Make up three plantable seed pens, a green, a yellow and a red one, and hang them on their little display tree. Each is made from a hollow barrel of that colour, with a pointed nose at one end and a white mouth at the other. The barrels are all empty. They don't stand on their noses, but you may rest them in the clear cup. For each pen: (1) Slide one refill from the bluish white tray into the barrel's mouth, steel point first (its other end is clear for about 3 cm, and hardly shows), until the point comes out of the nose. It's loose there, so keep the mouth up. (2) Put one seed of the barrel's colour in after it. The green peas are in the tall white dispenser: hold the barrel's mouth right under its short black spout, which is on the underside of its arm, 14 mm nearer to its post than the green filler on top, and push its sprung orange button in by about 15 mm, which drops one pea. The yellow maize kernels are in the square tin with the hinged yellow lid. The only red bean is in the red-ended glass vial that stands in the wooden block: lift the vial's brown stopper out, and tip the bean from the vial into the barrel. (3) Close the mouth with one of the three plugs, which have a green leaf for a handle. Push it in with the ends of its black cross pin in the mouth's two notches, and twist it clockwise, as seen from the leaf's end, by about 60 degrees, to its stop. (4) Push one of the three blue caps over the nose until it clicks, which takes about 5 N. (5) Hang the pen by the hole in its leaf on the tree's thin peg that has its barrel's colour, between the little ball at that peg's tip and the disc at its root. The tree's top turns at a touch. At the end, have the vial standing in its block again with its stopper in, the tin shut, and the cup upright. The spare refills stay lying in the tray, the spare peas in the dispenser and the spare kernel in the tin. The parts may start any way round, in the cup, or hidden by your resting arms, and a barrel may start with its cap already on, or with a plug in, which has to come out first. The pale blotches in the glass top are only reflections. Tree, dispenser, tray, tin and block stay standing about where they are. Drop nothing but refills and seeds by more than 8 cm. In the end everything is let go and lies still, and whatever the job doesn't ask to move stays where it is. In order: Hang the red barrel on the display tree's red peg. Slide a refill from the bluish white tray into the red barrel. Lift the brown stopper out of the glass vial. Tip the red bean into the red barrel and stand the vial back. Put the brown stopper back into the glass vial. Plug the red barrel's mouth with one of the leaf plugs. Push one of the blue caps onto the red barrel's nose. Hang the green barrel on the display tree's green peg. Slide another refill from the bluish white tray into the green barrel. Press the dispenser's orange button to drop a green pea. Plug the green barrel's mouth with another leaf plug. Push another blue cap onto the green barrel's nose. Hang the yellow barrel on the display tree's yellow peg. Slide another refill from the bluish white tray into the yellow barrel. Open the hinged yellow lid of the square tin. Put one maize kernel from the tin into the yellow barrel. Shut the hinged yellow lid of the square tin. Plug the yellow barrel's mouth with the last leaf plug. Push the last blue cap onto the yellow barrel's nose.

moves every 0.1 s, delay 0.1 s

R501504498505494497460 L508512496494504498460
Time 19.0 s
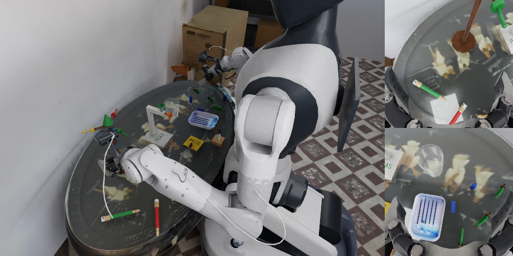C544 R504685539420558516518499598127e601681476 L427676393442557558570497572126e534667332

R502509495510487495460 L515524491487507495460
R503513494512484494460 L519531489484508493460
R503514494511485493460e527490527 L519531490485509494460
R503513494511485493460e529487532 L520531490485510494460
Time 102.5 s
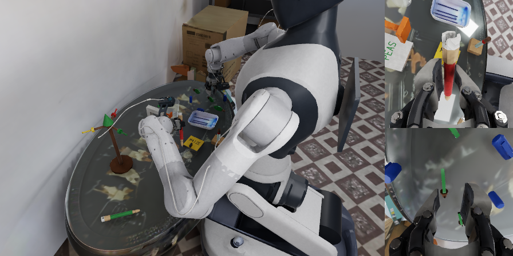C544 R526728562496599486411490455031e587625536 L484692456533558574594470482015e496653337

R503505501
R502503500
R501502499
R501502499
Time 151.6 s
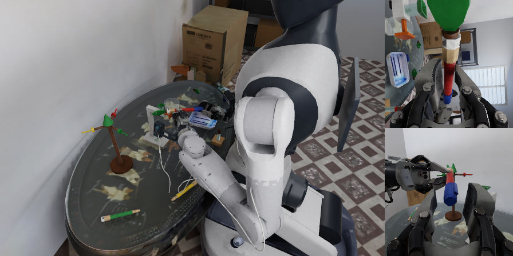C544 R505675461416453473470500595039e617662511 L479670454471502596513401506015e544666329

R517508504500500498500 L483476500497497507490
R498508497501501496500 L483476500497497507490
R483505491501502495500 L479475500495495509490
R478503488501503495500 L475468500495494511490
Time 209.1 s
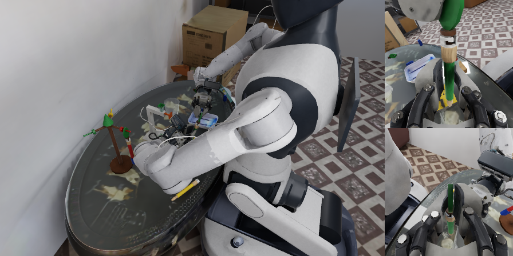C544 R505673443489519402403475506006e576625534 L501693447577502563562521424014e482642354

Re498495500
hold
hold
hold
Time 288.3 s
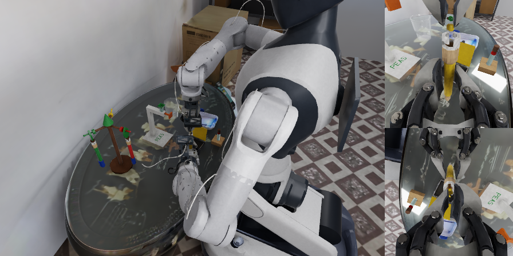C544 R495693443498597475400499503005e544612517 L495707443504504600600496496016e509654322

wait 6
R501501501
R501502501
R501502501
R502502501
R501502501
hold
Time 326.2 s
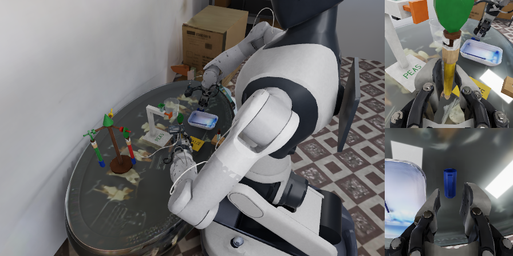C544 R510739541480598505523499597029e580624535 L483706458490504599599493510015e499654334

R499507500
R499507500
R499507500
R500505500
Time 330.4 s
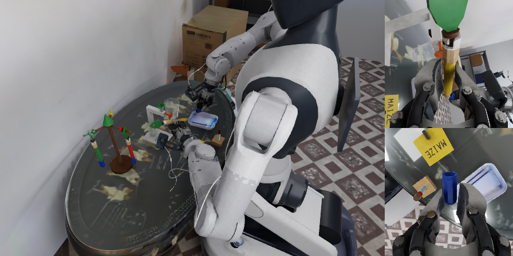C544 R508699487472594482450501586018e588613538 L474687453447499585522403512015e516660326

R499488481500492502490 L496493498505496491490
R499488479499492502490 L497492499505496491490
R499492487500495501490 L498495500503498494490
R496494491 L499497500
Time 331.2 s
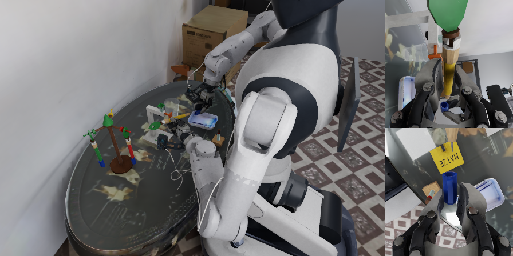C544 R506694476471593479440500580018e583612537 L472684453443500582509401506015e518660326

R495497496
R494497495
R494497495500499501490
R497498497
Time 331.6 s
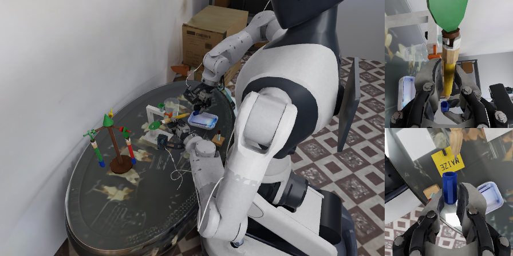C544 R504693474471593478439499579018e580612536 L472684453443500582509401506015e518660326

hold
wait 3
R497498500
R494496501
R493495502
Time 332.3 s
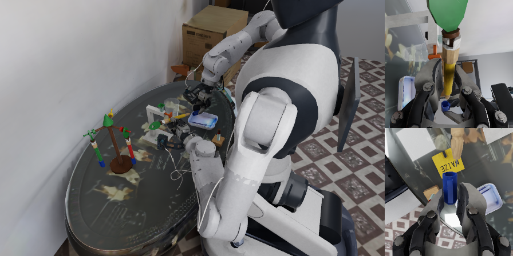C544 R503692474471593478438499578018e579612536 L472684453443500582509401506015e518660326

R493496503
R495498502
R498499501
hold
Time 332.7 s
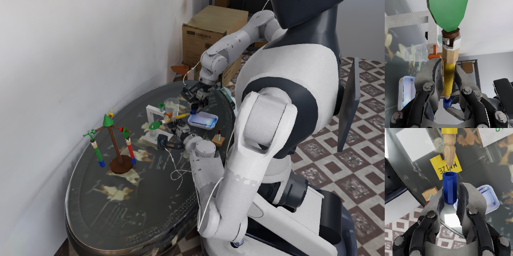C544 R501691474470593478438499579018e578611536 L472684453443500582509401506015e518660326

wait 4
R498499499
R495499497
R495499498
R495499498
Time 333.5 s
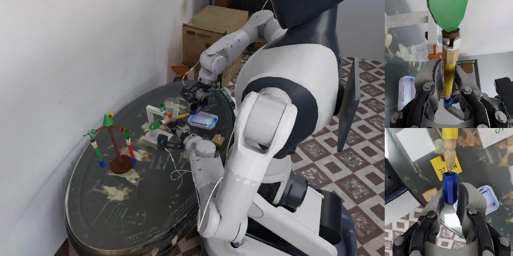C544 R500691473471593478438499578018e577611536 L472684453443500582509401506015e518660326

R495499497
R496500497
R496500497
R495500497
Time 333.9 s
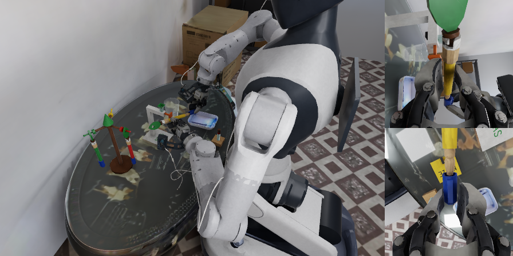C544 R498690472470593478438499578018e575611535 L472684453443500582509401506015e518660326

R496500498
R496500498
R495500496
R495499497
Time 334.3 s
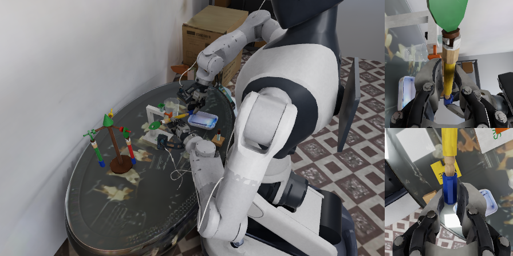C544 R497690471471593478438499578018e573611534 L472684453443500582509401506015e518660326

R495499497
R494499496
R495499496
R497500498
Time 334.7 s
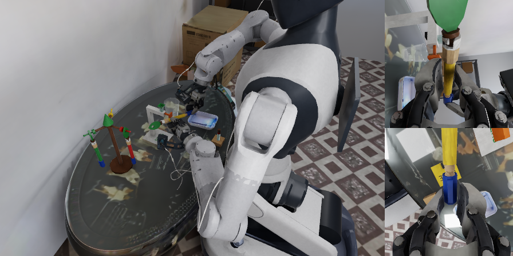C544 R495689470471593478438499579018e571611534 L472684452443500582509401506015e518660326

hold
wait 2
R496499497
R494498495
R493498495
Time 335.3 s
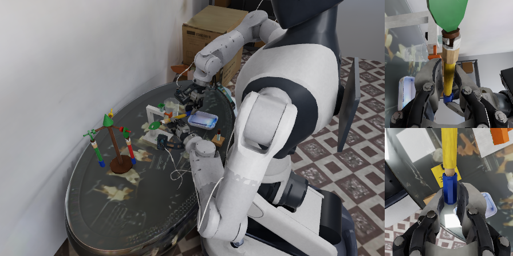C544 R494689469471593478438499579018e569611533 L472684452443500582509401506015e518660326

R495498497
R496498497
R495498496
R493498495
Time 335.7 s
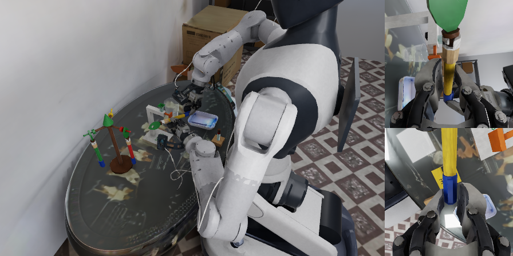C544 R493689468471593478438499579018e567611532 L472684452442500582509401506015e518660326

R493497494
R495497495 L503499502
R496497496 L505499502
R497497497 L505499503
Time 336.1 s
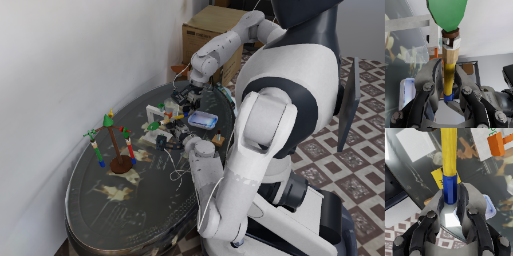C544 R491689467472594479439499579018e566611531 L471684452441500581509401506015e518660326

R497497497 L505499503
R497497497 L505499503
R497497497 L505499503
R497497497 L505499503
R497497497 L505499503
R499497499 L505499503
R502498500 L505499503
R504498502 L505499503
R504499503 L504499502
R503500503 L502499501
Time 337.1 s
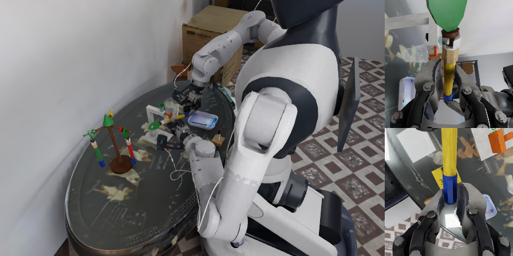C544 R493689467471593478438499579018e567611532 L472684452442500582509401506015e518660326

R502500502500500500523
R501500502500500500523
R500500502500500500519
L498499499
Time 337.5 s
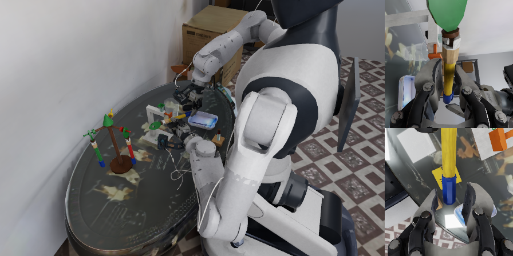C544 R493689468471593478438499578037e568611533 L473684453443500582508401506015e518660326

hold
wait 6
R508490506 L494497496500499501490
R516479511 L488494492499499502490
R516478510498500504500 L485482493495498506490
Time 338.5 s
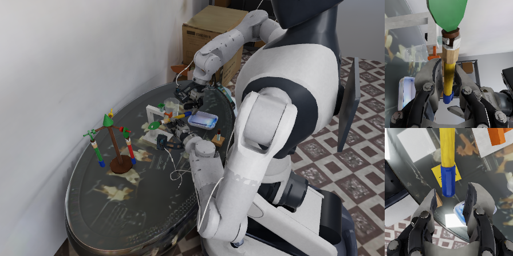C544 R495687470471593478438500579039e571610534 L471683451442500582509401506015e517660325

R512482506496500507500 L485470497492497510490
R509490503497500505500 L490471500496498508490
R507493500496500506500 L489473500495498508490
R506494499494500509500 L485471500491497510490
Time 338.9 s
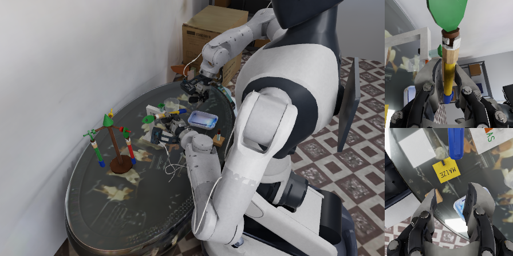C544 R499681473464590474439499579039e582610537 L466675450439501579519403516015e514657323

R506497499494500508500 L486469501493497510490
R506498497494500507500 L485470501493497510490e494498502
R505497496493500509500 L481471500491497511490e492497503
R505498497494500507500 L483474501494497509490
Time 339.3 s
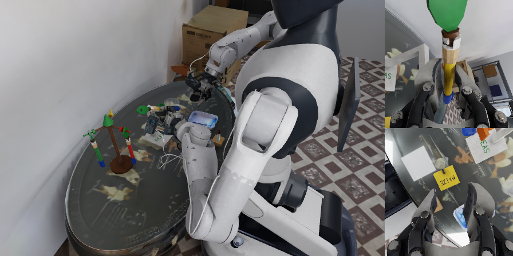C544 R500678473451580466439497580039e594612538 L459663449435503576533411531015e510655323

R503499496494501507500 L482475501493497510490
R500497494493501509500 L478476501489497511490
R502499495494500507500 L481477501492498509490
R500499494494500507500 L479478501493498509490
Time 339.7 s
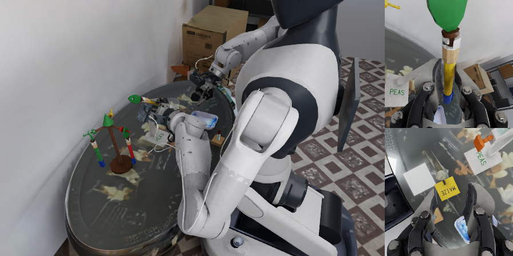C544 R500677472443572460441497580039e601615538 L452655449432503573542419542015e505653325

R496497492493500509500 L474480501490497510490
R498499493494500507500 L477483500492497508490
R497499493494500506500 L475484501491497508490
R493498491493500508500 L470486501489497510490
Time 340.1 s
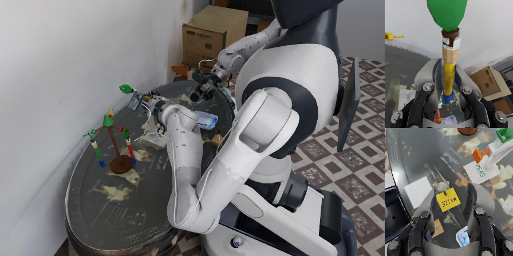C544 R498675469435561455441497581039e604616537 L443648449429503570549430553015e498649327

R493499493494500507500 L473485501491497509490
R492500492495500507500e498510499 L473490500491497508490e487492508
R489498490494500508500e494511499 L469490501489497509490e486490509
R490499490494501507500 L469491500491497507490
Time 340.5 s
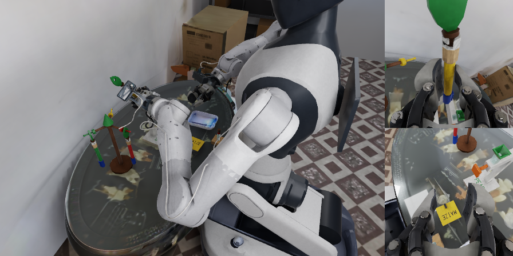C544 R494674466428549450441497581039e604619537 L432643449425504567554446564015e492645330

R488499490494501507500 L469490502491497507490
R487498488494500507500 L466494501489497508490
R488500489495500506500 L466494501490497508490
R487499489495500506500 L466496500490497507490
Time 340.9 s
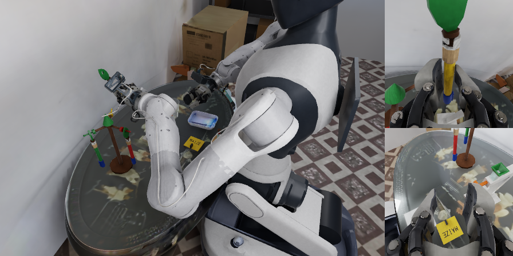C544 R489672463423536447443498582039e600622537 L419639450422505563556461573015e486640333

R486499489495500507500 L464498501489497507490
R486499489495500507500 L463497502489497508490
R485500489495500506500 L462500502489497507490e491493516
R484499488495500506500 L462503502489497507490e492496517
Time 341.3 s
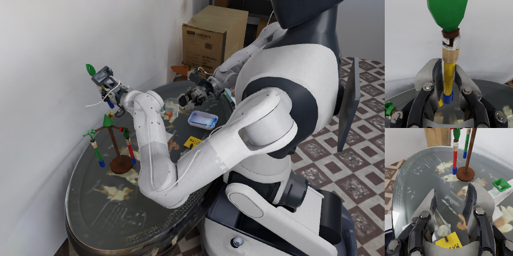C544 R483671459420524445443498582039e593625536 L405638450419505559557479580015e481634338

R485498489496500506500 L465505501491497505490
R484498488496500506500 L481518503494498503490
R482498488495500506500 L495531505497499502490
R486498489496500505500e486516493 L502534506
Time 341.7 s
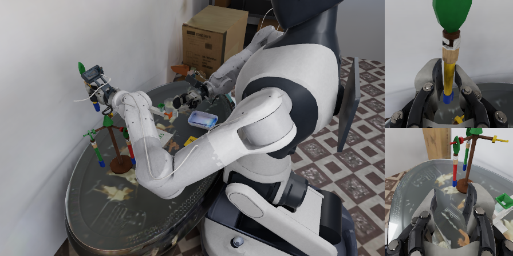C544 R477670454418513444443499582039e586629535 L395642450417505556555491583015e479634343

R493500494498500502500e495511496 L510523507
R498500498 L518511510
L525505513500502500490
L527503512499503500490
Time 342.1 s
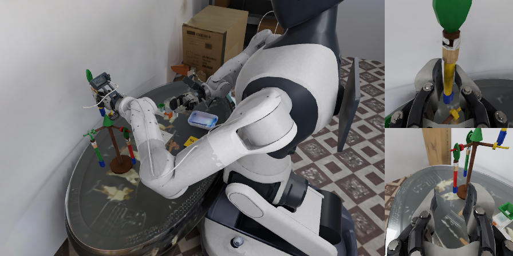C544 R474669452418509444443499582039e584632533 L399649453417506555555492583015e481638345

L527501507499503500490
L527502504e508510494
L527503500500502499490e510511491
L528503497501502498490
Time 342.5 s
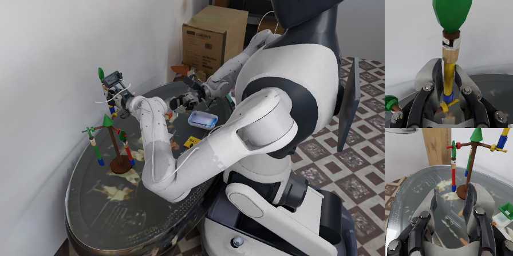C544 R474669452418509444443499582039e584632533 L409649456419506558558494581015e482639343

L526501493500502499490
L525501490500503500490
L524502487
L522503484499502500490e512505479
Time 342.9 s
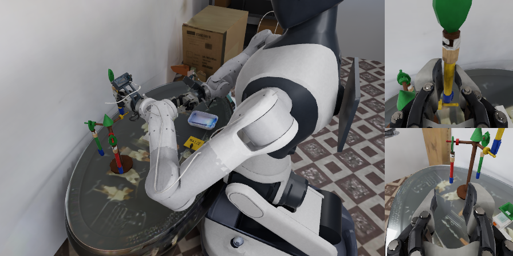C544 R474669452418509443443499582039e584633533 L419649453421506561560492580015e485641337

L520502482499502499490e514505477
L516502479500502498490
L512501476
L510501475500502500490
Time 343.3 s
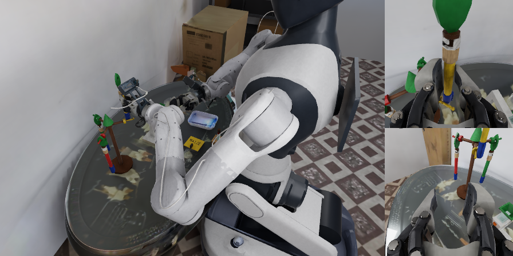C544 R474669452418509443443499582039e583633533 L427649445422506563562493578015e490641328

L509501475
L507501475500502500490
L519502486e514500483
L530503495e514508492
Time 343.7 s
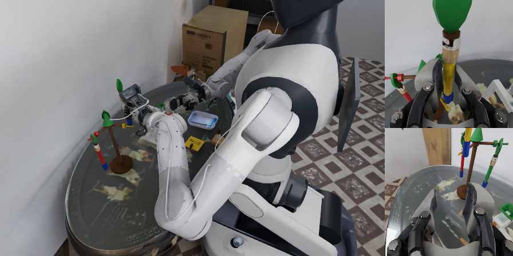C544 R474669452418509443443499582039e583633533 L431649436424506565565493576015e494638319

L528503502
L522514500
L521526497
L518526497
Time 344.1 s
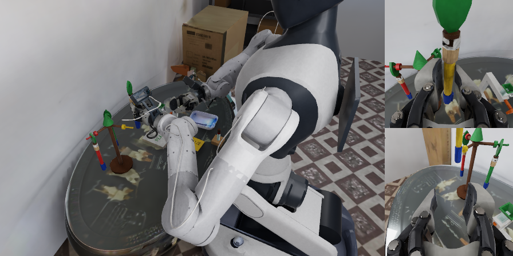C544 R474669452418509443443499582039e583633533 L440652435424505565565493576015e498641317

L510528495499499498490e518516499
L505532493e521519500
L505542491500498498490
L502528493
